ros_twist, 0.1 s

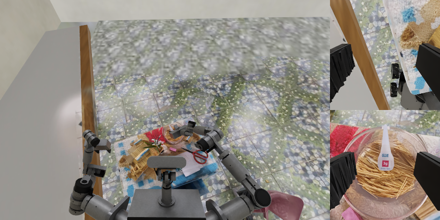R 573 -58 121, 50 28 -82, 49 -87 0, 67. L 362 449 215, 4 -1 -100, 3 -100 1, 72. Camera -89 -5 1411, 56 2 -83, 1 -100 -1

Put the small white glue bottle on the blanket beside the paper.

right_twist: {linear: {x: 0.010, y: 0.023, z: -0.049}, angular: {x: 0.00, y: 0.00, z: 0.00}}
right_gripper: {position: 0.058}
left_twist: {linear: {x: 0.000, y: 0.000, z: 0.000}, angular: {x: 0.00, y: 0.00, z: 0.00}}
left_gripper: {position: 0.072}
